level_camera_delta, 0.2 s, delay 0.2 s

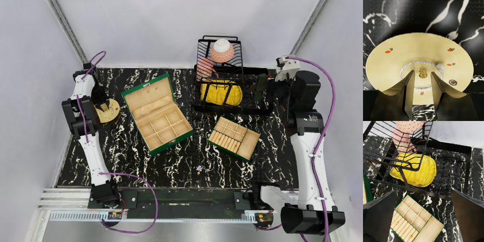R 291 604 498, -19 31 93, 98 3 19, 84. L -414 930 626, -9 99 14, 87 1 50, 24. Camera 951, -1 86 50, 100 1 0

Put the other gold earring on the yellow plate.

R500500500500500500500 L518453467500500499499
